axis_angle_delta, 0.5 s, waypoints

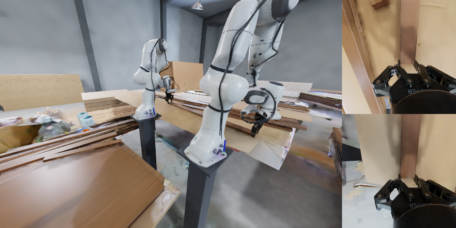R 363 -452 347, 14 9 -99, 99 -6 14, 49. L 425 520 350, 13 -10 -99, -99 6 -14, 49. Camera -492 -571 737, 61 71 -36, 76 -65 1

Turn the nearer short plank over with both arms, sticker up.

right position: 0.3 -0.6 5.8; rotation: 0.94 -0.28 0.17 17.4; gripper: 2.0
left position: -0.1 -0.8 5.7; rotation: -0.97 -0.16 -0.17 17.3; gripper: 2.0
